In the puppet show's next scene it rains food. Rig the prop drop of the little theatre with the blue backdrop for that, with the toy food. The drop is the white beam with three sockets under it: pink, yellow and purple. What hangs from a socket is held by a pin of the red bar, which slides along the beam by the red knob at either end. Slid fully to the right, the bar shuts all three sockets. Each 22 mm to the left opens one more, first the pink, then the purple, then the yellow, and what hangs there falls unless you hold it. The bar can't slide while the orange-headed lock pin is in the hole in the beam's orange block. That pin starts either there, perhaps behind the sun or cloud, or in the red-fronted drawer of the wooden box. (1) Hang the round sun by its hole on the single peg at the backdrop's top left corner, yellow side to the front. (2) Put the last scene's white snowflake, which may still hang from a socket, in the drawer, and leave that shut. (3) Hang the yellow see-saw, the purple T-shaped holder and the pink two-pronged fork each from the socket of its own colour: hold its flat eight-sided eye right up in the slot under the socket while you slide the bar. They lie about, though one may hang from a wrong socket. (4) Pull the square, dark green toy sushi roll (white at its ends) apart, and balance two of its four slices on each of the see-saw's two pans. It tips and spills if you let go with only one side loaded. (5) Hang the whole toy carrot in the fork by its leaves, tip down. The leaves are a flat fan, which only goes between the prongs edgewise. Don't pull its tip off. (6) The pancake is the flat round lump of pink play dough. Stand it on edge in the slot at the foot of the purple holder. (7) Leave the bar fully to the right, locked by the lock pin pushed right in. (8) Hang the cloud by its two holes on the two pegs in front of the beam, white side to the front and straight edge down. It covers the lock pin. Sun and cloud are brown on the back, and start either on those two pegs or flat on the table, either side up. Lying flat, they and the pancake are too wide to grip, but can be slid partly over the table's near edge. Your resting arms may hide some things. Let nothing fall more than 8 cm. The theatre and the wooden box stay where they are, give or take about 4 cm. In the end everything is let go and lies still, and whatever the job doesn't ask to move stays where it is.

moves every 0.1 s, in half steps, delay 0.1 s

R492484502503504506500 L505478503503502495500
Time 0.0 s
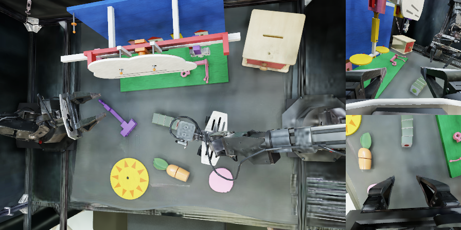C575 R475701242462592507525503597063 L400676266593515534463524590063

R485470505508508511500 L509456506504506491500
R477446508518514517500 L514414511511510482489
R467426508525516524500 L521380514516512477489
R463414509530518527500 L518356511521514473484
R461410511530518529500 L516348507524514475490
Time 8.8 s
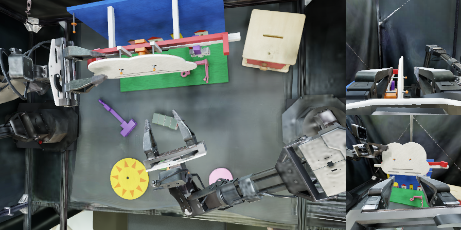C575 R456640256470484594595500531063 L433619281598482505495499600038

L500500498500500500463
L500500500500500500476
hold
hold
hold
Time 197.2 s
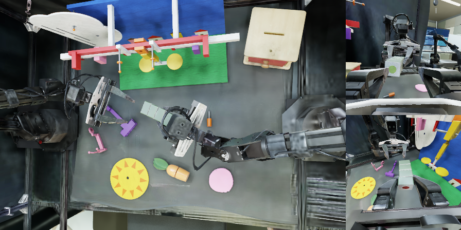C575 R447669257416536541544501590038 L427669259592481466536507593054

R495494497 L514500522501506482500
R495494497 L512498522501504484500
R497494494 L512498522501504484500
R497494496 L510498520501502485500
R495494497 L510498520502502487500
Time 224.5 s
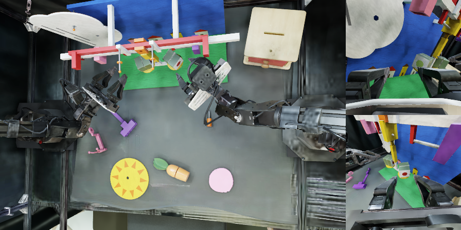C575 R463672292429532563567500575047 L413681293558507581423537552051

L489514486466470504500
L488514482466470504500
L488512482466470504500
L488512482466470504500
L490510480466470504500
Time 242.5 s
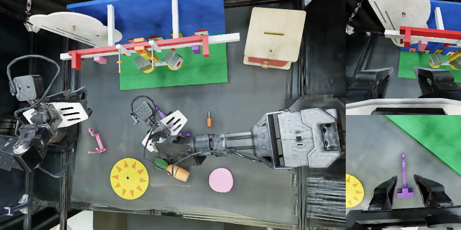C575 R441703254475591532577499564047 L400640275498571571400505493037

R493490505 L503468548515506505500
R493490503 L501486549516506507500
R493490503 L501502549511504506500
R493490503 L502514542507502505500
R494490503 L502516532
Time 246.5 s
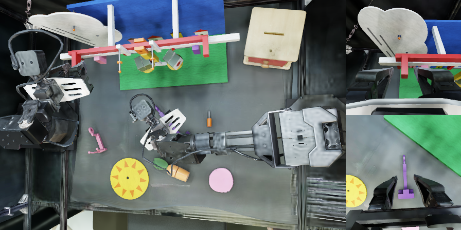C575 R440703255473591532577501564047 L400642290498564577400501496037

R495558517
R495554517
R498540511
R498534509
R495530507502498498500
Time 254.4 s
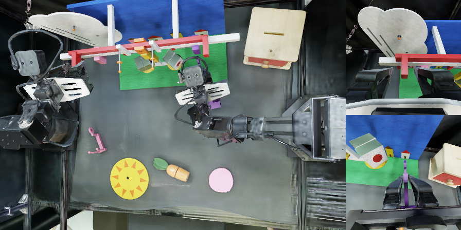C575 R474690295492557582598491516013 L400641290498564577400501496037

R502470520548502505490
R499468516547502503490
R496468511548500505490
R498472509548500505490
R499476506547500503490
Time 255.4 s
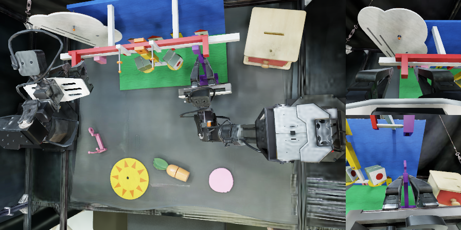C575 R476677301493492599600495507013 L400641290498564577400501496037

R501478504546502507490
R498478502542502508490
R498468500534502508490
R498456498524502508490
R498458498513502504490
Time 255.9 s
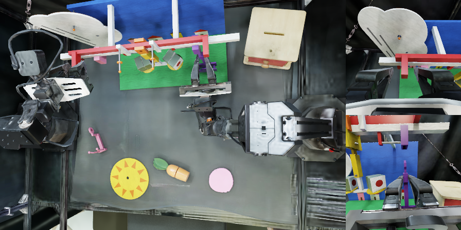C575 R476672301495463593600499504013 L400641290498564577400501496037

R500462500507502503490
R500474500
R498484500
R498492500
R498494500
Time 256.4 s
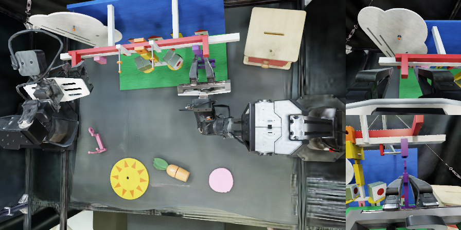C575 R476667301496460591600500504013 L400641290498564577400501496037

R500494500
R500494500
R500494500
R500496500
R500496500
R498496500
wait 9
R500492502
R501484506498498500490
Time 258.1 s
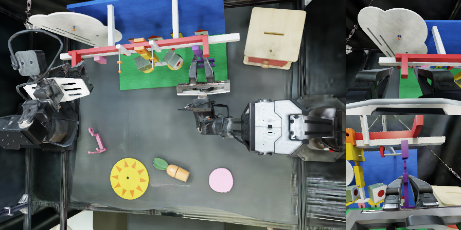C575 R476666301497459591600500504013 L400641290498564577400501496037

R503474506
R503470504
R502470502
R502460502
R502452502
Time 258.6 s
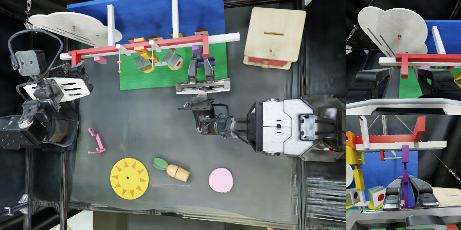C575 R476663302496461592600499503013 L400641290498564577400501496037

R500446500503498506490
R497458496505498505490
R500480498
R497486496503498506490
R497490496503498506490
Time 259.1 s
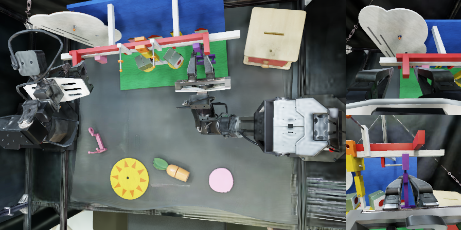C575 R476659302497461592600498503013 L400641290498564577400501496037

R497496496503498506490
R499502496
R498500498
R498500498
hold
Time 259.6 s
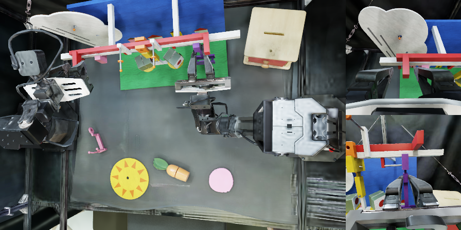C575 R476659302497460592600500503013 L400641290498564577400501496037

hold
hold
hold
hold
hold
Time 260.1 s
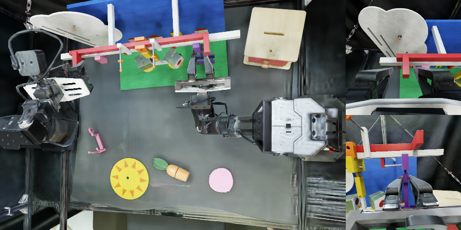C575 R476659302497460592600501503013 L400641290498564577400501496037

hold
hold
hold
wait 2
R500502500
R502502502
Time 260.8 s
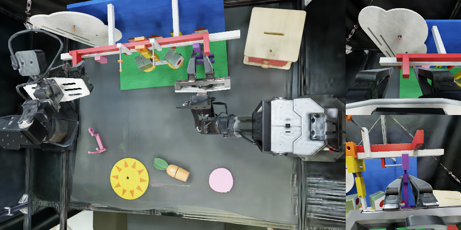C575 R476659302497460591600501503013 L400641290498564577400501496037

hold
hold
hold
hold
L502500500500500498464
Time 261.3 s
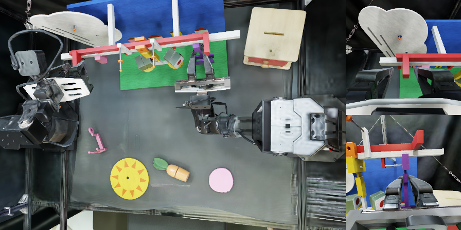C575 R476659302497460591600501504013 L400641290498564577400501496037

L500500500500500500464
L500498500500500500477
L500498500500500500490
L500500500500500500490
L500500500500500500490
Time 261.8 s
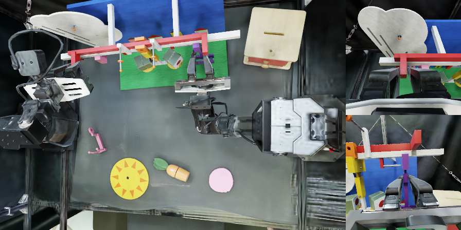C575 R476659302497460591600501504013 L400641290498564577400501497012

L508498500
L516500501
L525500501
L525500501
L523500502
L515500501
L515500501
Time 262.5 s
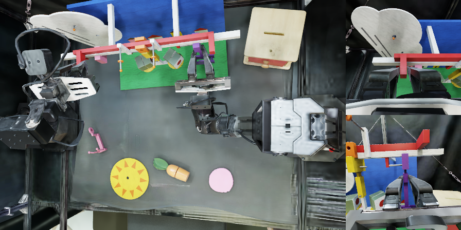C575 R476659302497460591600501504013 L404641290498564577400501496012

L516498501
L515500501
L508500500
L504500501
L500500500
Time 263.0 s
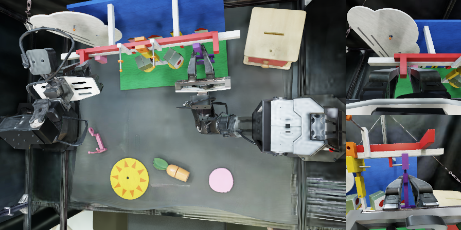C575 R476659302497460591600501504013 L406641290498564577400501496012

L494498501
L496498501
hold
hold
hold
hold
hold
L496500501
L496500501
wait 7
R498508500 L498500500500500500523
R500516500 L498500500500500500523
R500514500500500498528 L500500500500500500519
R500512500500500498528
R500508500500500498523
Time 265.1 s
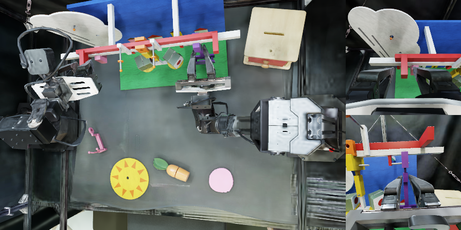C575 R476660302497459591600501504026 L405641290498564577400502497034

R500506500500500498505
R500504500
R500504500
R500504500
R500504500 L503486485
R500504500 L504472469
R501512485 L503462451501504496500
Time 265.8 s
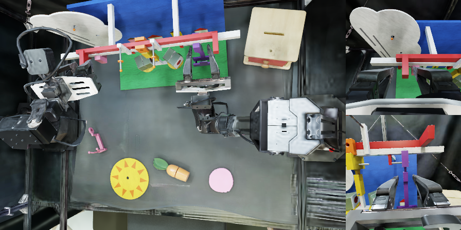C575 R476660302497459591600500504040 L405640289497564577400501496034

R500516469 L503458440503510493500
R498522447 L493484434507518493500
R498524435 L483510432511526492500
R498518447 L475536434511528494500
R499510464 L473548436509528496500
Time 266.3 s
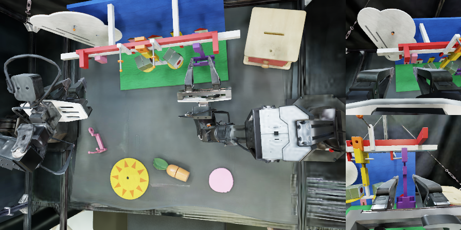C575 R476665295497460591600499503040 L403638277507561579400503507034

R499506476501498504500 L472552440509524496500
R497502484 L482534461506516497500
R496500489 L480536461506516499500
R497498494 L476546458506516499500
R499496494 L471556446507520497500
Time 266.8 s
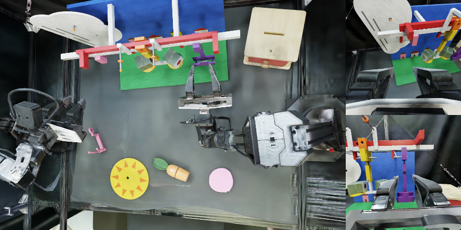C575 R477666291496459591600499504040 L397647267520556580402505522034

R499496494 L480542459506516499500
R497494494 L476542462506516499505
R497494494 L474550458506516499505
R497494494 L469560447506520499500
R497494494 L478544459506516499500
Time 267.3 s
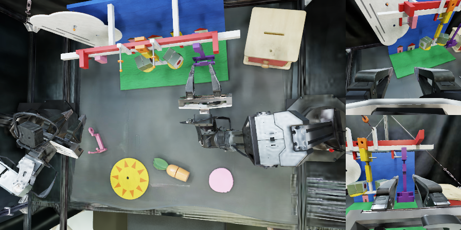C575 R477666291496459591600499503040 L392657257532552579406505534038

R499496494 L474546462506516499500
R499496494 L470554461506518499500
R497496496 L466562452508522500500
L474550462506516501500
L472550463506516501500
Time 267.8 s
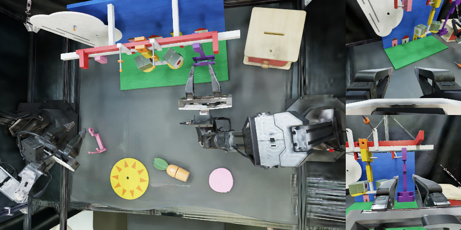C575 R477666291496459591600499504040 L385668247545548575412506548038

L466556460508518498500
L460562451510524498500
L471544465508518500500
L470544469508518500500
L467550464508518498500
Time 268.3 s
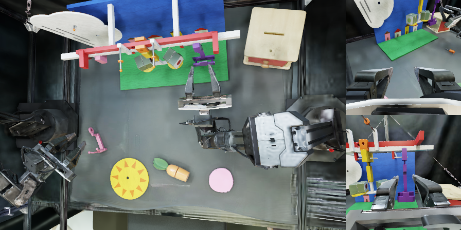C575 R476666291496459591600500504040 L380677240554545571419506558038

L458560453508526498500
L470542469508518500500
L468542472508518498500
L463550468507518497500
L457560457509526496500
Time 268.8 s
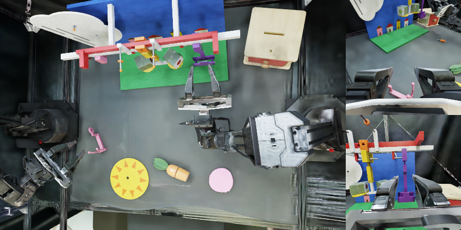C575 R476665291496459591600500504040 L373688231567541562430506571038

L468540473508518498500
L468542480510518498500
L463550479509520496500
L460556471509526494500
L465554478511528492500
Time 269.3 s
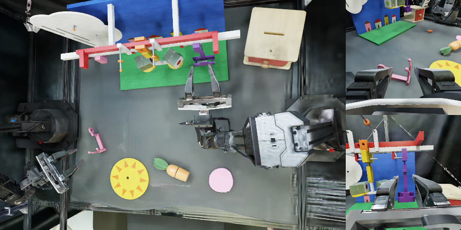C575 R476665291496459591600500504040 L365699222578537551444504583038

L473550487511528492500
L483536495509522494500
L499528506509518494500
L511522514507514495500
L513516516507510495500
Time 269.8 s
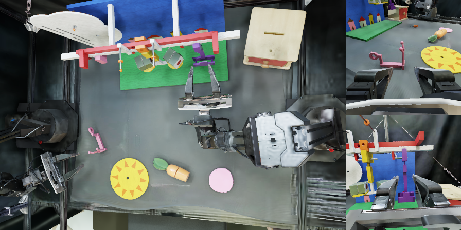C575 R476665291496459591600500504040 L363707219587532539459502591038

L514510518506506497500
L514506518
L514504520
L514502522
L509502515
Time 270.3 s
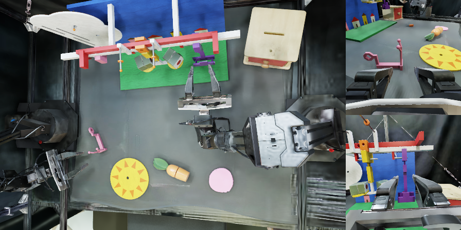C575 R476665291496459591600500504040 L365709220588531535462501593039

L503500506500498498500
L501500506
L499500506
L500500508
L500498508
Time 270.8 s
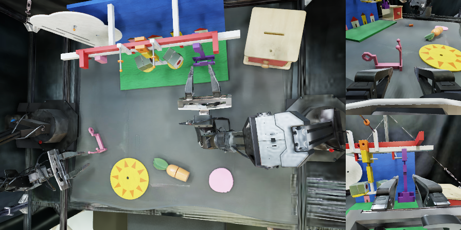C575 R476665291496459591600500504040 L366710220588531535463502593039

L500498508
L500498508
L500498508
L500498508
L500498508
L499498506
L501500504
L501500504
hold
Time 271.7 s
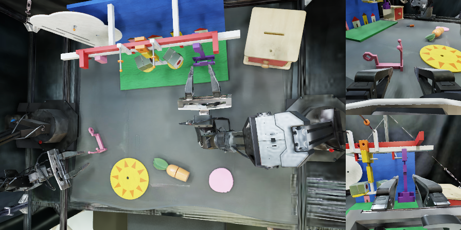C575 R476665291496459591600500504040 L366710220588531536462502592039

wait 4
L512504510
L525508515
L538512519
L540514519
L536512518
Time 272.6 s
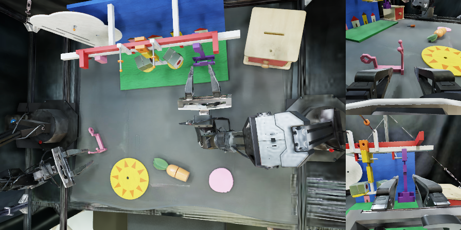C575 R476665291496459591600500504040 L371711223588530536461502592039

L529510515
L525508512
L520506510
L516506509
L512504508
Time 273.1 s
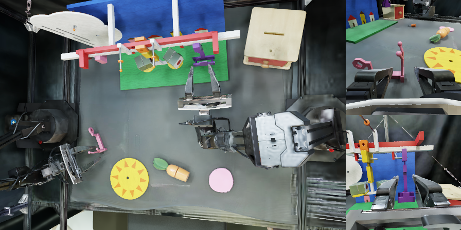C575 R476665291496459591600500504040 L376713225588531536461502592039

L511504506
L511504506
L512504508
L507502505
L505502503
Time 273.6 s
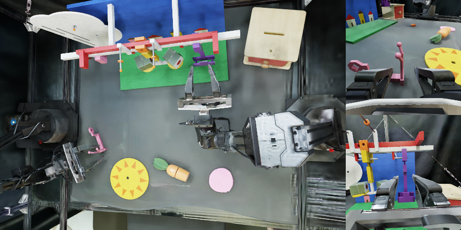C575 R476665291496459591600500504040 L379714226588531536461502592039

hold
hold
hold
hold
L500500502500498500462
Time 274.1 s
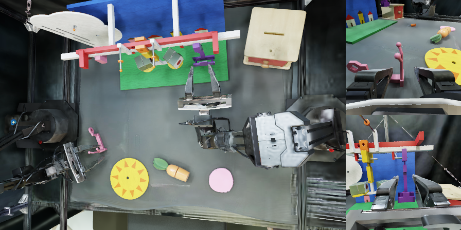C575 R476665291496459591600500504040 L379714226588531536462502592039

L498500502500498500462
L498500502502500500475
L500500500502500500495
hold
hold
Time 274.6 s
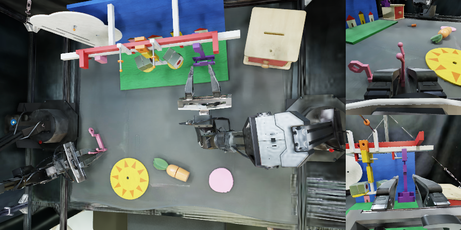C575 R476665291496459591600500504040 L379714227588530537461502592006

hold
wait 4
R481502496498498500500 L498480500
R464504491496496499500 L500458500
R438506483491492498500 L502450502502502500496
R423506480489490498500 L503454507506502501497
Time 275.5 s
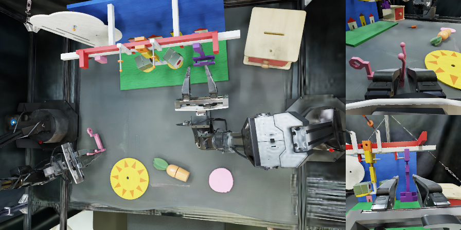C575 R473665290495461592600501505040 L379710226588530537461501592005

R418502477489488498500 L504460509509502502497
R418502477489488498500 L511470514515504503497
R416502477489488498500 L519476523519504504497
R412502476489488498500 L521480526523506506497
R412500476489488498500 L527482534525506505497
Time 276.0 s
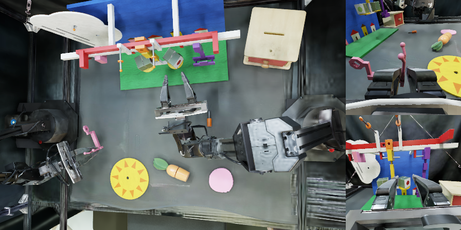C575 R454665285487469594599500514040 L381703230588529539463488592005

R412498476490486500500 L532482541527506505497
R412498476490486500500 L535484546527506505497
R412496474490486500500 L535484552530506506497
R412494474490488500500 L535484554530506506497
R414494476490488500500 L535486554528506507497
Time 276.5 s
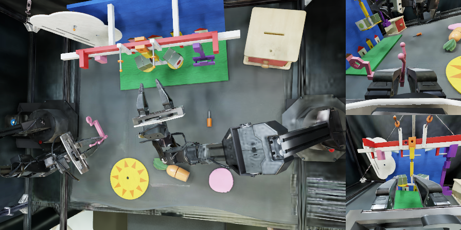C575 R436665280478477595597500523040 L388700241588525541468466588005

R420494477490488500500 L536484562530506508497
R424494478490488500500 L536484569534508510497
R442494485492490500500 L527486556528506507497
R459494489494494501500 L527486554528508507497
R468494492496496501500 L532482559532508508497
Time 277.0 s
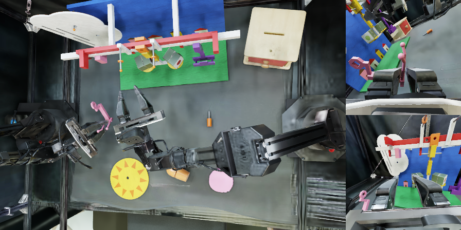C575 R422665276471483594595501530040 L395697255588521543474444579005

R478494494 L526486550526506507497
R487498494 L524484552528506507497
R493502497500498500500 L531482553534510508497
R496500499 L524486548525504505497
R496496499 L526486550525504505497
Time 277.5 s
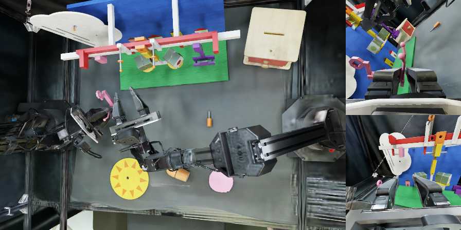C575 R420665276470484594595500530040 L400694267588517545480427566005

R496496499 L535484546530510506497
R496496499 L529486547525504503497
R496496499 L535482552527506501497
R496496499 L540480551531510504497
R498496498 L531482553527506503497
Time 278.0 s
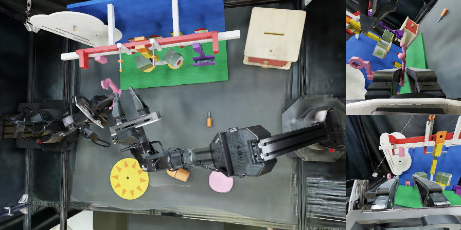C575 R420666276470484594595500531040 L406692278589513544488414549005

R498496498 L529482557527506503497
L534480559533510504497
L526480552527506501497
L522482553529508503497
L526480552536512505497
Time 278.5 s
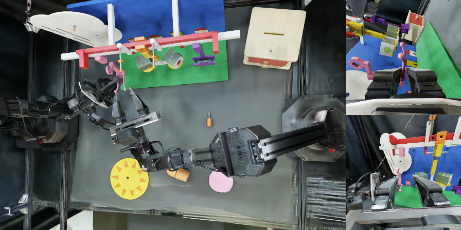C575 R420665276469484594595500531040 L411689292590507542495404526005

L522476559538510507497
L516472552538512505497
L514464530527512503497
L512456518518508499497
L510452508514506497497
